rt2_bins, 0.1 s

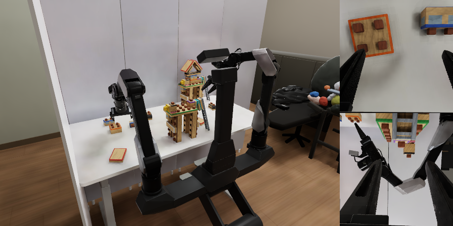R 220 -117 255, 4 81 -59, -100 4 -1, 50. L 442 304 92, 51 -16 -85, -25 -97 3, 94. Camera -638 602 613, 79 -45 -41, -49 -87 0

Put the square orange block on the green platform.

0 128 128 128 128 128 128 120 130 131 125 128 129 131 8
